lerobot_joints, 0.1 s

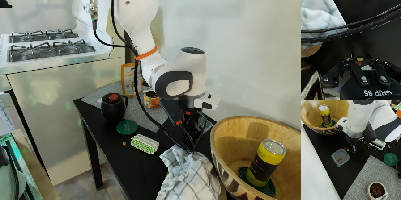R joints -7 36 -10 -120 10 163 4, 574 -201 19, 10 -8 -99, 48 88 -2, 42. Camera 95 -437 502, 61 58 -54, 71 -70 5
{"j1.pos": -7.4, "j2.pos": 36.1, "j3.pos": -10.2, "j4.pos": -119.6, "j5.pos": 9.9, "j6.pos": 163.0, "j7.pos": 3.5, "grip.pos": 47}

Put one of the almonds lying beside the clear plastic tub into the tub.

{"j1.pos": -8.8, "j2.pos": 37.9, "j3.pos": -8.8, "j4.pos": -118.5, "j5.pos": 11.3, "j6.pos": 165.0, "j7.pos": 3.2, "grip.pos": 47}
